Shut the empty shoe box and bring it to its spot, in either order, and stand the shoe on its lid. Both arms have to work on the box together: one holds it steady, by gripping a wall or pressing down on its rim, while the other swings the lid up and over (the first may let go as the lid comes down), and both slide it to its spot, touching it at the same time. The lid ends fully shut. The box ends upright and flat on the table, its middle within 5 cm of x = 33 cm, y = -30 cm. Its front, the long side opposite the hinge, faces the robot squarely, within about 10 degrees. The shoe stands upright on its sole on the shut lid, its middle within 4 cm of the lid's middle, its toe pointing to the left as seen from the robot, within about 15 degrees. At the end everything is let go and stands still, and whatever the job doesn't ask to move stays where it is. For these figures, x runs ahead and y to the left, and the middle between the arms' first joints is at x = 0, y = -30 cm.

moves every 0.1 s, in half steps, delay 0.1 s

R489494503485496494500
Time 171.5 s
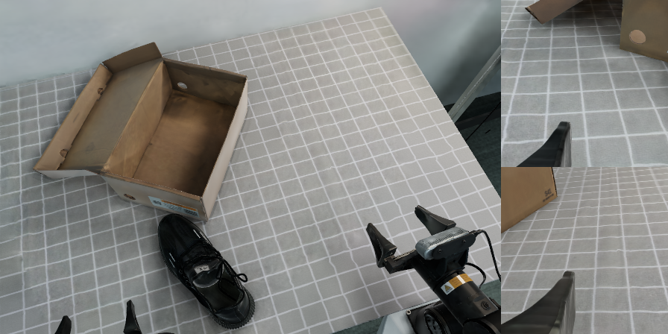C563 R568670314463531588593512535101 L437677273479540589597500522100

R479486507472492488500
R468480512463486483500
R461480512461482483500
R454486510459478482493
R448488508459474484493
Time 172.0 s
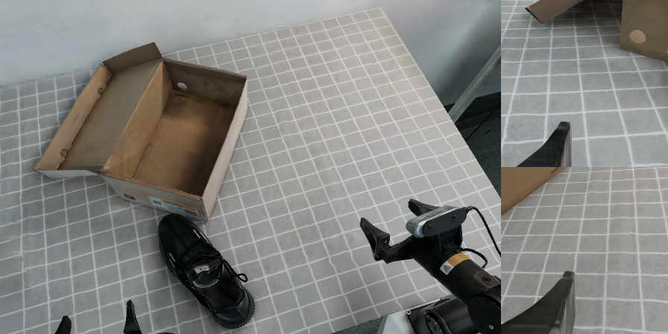C563 R562667316460553575591513539098 L437677273479540589597500522100

R437494501461472485481
R429498492462470487484
R421502484464472488476
R421506480467474484483
R435508481477480487491
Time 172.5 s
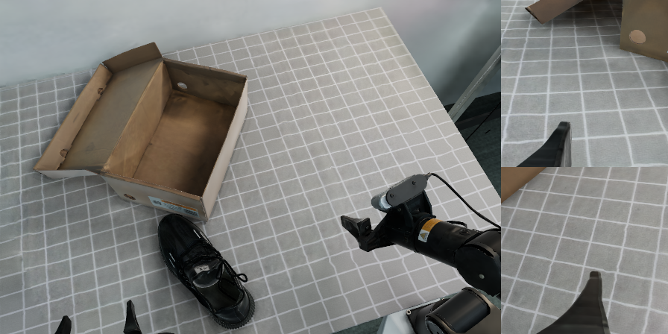C563 R547665314453573549582517554064 L437677273479540589597500522100

R435508479481482486482
R430506476485482487483
R421506471485482487491
R445504480490488491500
R446506478491490489500
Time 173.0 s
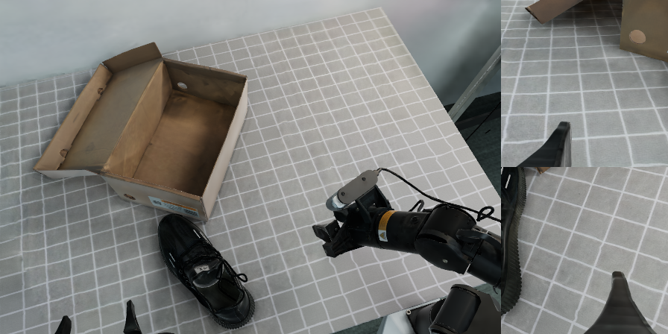C563 R534666310453581534577519561046 L437677273479540589597500522100

R439508472491490487500
R425506464491488487500
R446506476494492490500
R447508475494492490500
R440510470493492488500
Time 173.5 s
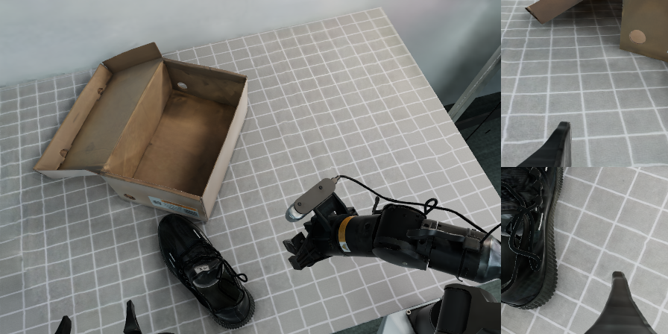C563 R521668304457587525574518565046 L437677273479540589597500522100

R427512463494492486500
R447508473495494488500
R448510471497494489500
R441512467497494489500
R434514462498494487500
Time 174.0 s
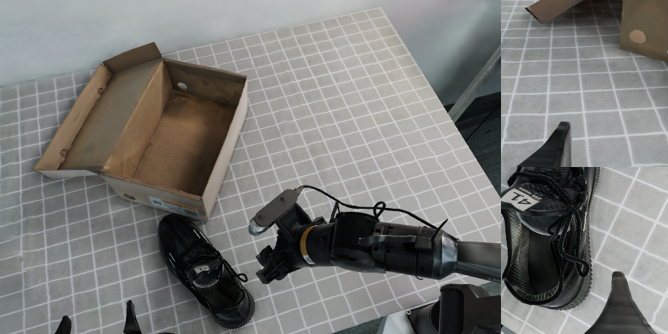C563 R508669297462590519572516568046 L437677273479540589597500522100

R450512471499496489500
R459510476498496491500
R464510479500496492500
R466510480500496492500
R472508482500498492500
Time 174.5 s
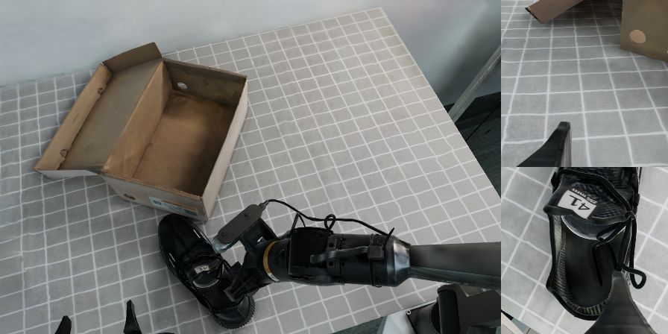C563 R498671291465592516571514569046 L437677273479540589597500522100

R477508485502498494500
R482506489502498494500
R484506491502498494500
R486506492502498494500
R486506492
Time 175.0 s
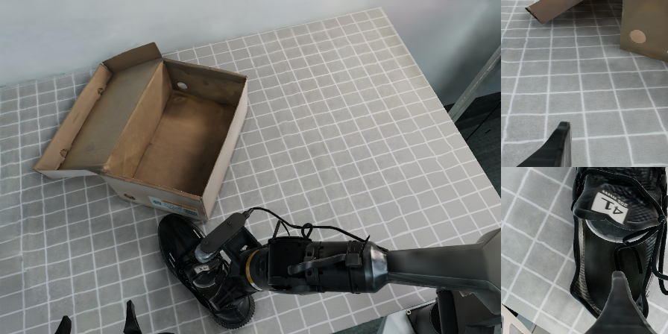C563 R494671288467593515571513570046 L437677273479540589597500522100

R486508492
R491506495
R496506499
R500504500
R500504500
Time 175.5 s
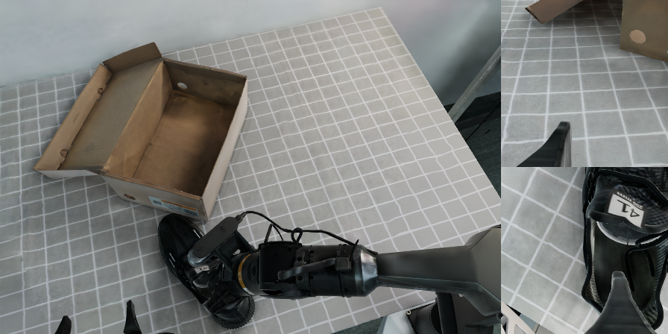C563 R492672287468593515571513570046 L437677273479540589597500522100

hold
R499504502
hold
hold
hold
hold
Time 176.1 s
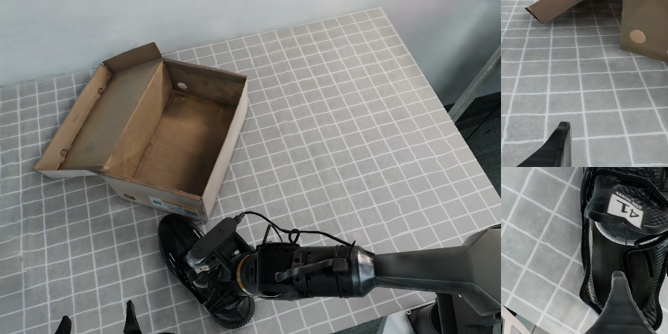C563 R492672287469594516570511570046 L437677273479540589597500522100

hold
R480512484
R457526467500498500500
R444534457
R447550466
R450562479
R463548490
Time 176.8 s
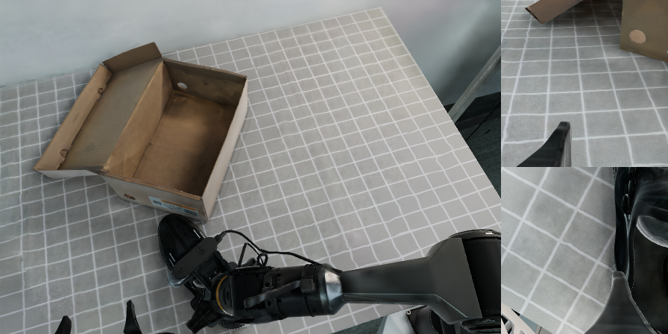C563 R484681281471594516570509571046 L437677273479540589597500522100

R472548496
R477550500
R483544501
R491536504
R495520503
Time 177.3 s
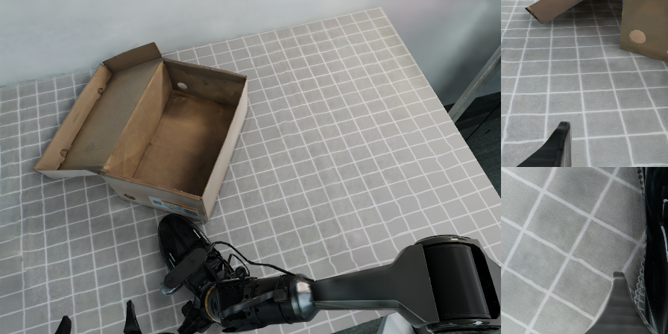C563 R480690281470594516570510571046 L437677273479540589597500522100

R497512503
R499506504499500502460
R499506504499500502460
R499504502498500501469
R499504502498500501489
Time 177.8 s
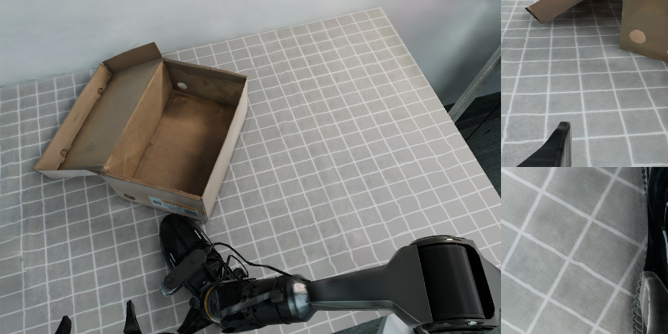C563 R479691281469594516570511570006 L437677273479540589597500522100

R500504500500498500495
R500504500500498500495
R500504500500498500495
R501480502
R502456501
R529452492492492498495
R554450484487486496495
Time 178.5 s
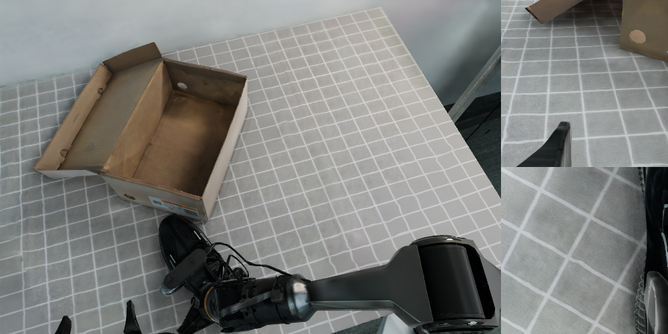C563 R481690280472595515570509571006 L437677273479540589597500522100

R562452478484484498495
R573462483486484498495
R579466487488484499495
R582466490488484499495
R554472494491490502495
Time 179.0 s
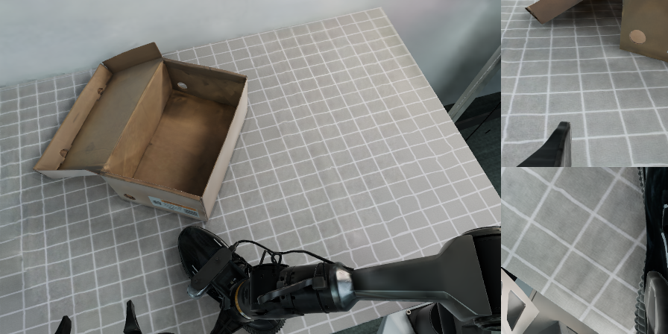C563 R497684276476597503563513577006 L437677273479540589597500522100

R552478507497492503495
R560482517503494505495
R574482525505494504495
R552482521503496505495
R545486533505494505495
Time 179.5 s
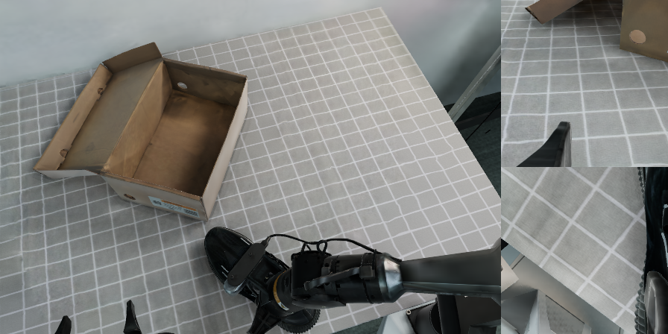C563 R511683279478598502560512579006 L437677273479540589597500522100

R547492547507494504495
R556496558509494505495
R539494544507496506495
R532492549506494508495
R529492558504492507495
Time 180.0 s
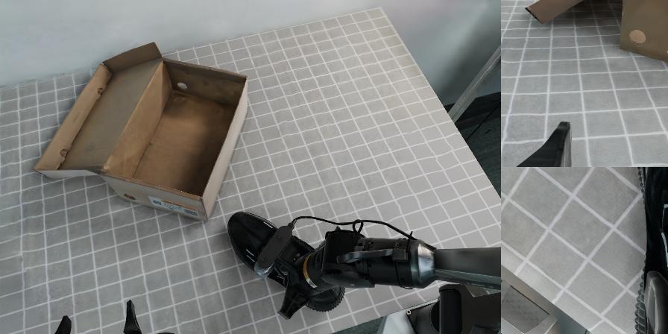C563 R522684288481598505558508581006 L437677273479540589597500522100

R533492568504490507495
R536492572504488509495
R537492575503488511495
R528490562503488511495
R530490563505490512495
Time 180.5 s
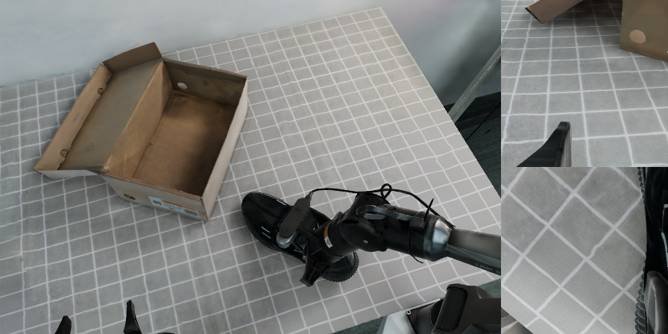C563 R530685301480598503553508584006 L437677273479540589597500522100

R533490566505490512495
R533490561505492512495
R537490558506492510495
R546492559504492509495
R546494557502492509495
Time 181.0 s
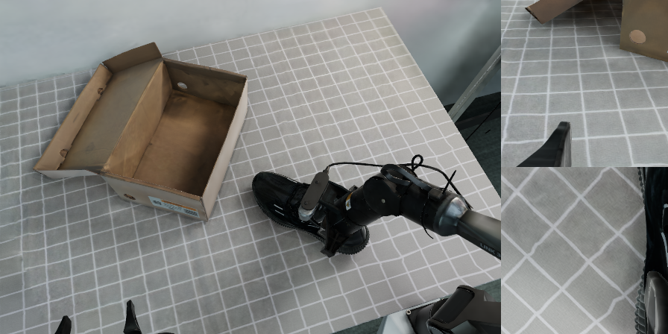C563 R539685313475597504549509587006 L437677273479540589597500522100

R553496555502492509495
R556496553503494511495
R559494556505494512495
R539492540506496510495
R541492539504496507495
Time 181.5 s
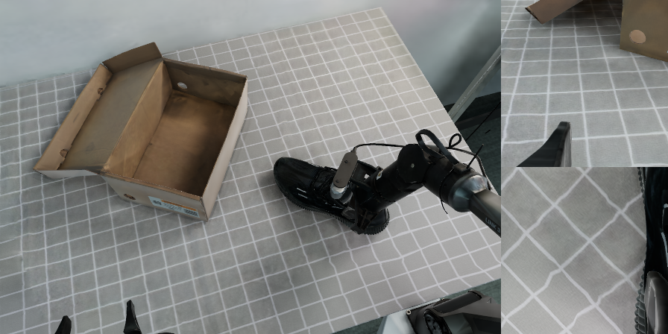C563 R553686325471596503545511589006 L437677273479540589597500522100

R551492541504496509495
R560492544504496509495
R548492536506496510495
R539492532506496508495
R532494528505496505495
